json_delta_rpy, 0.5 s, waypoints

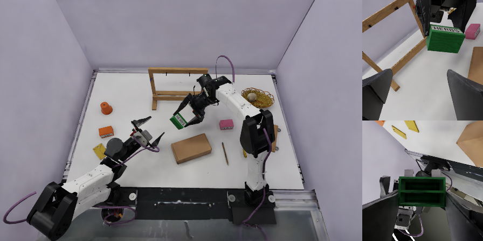R 311 6 189, -19 69 -70, -56 -66 -50, 64. L 262 119 203, 69 -72 10, -65 -67 -37, 86. Camera -149 10 974, 50 0 -87, 1 -100 1

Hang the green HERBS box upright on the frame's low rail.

{"right": {"position": {"x": 21.7, "y": 2.8, "z": -3.0}, "rotation": {"roll": -17.0, "pitch": -23.9, "yaw": 4.9}, "grip": 0.55}, "left": {"position": {"x": 13.9, "y": 65.1, "z": -48.4}, "rotation": {"roll": 6.2, "pitch": 27.1, "yaw": 17.5}, "grip": 0.96}}
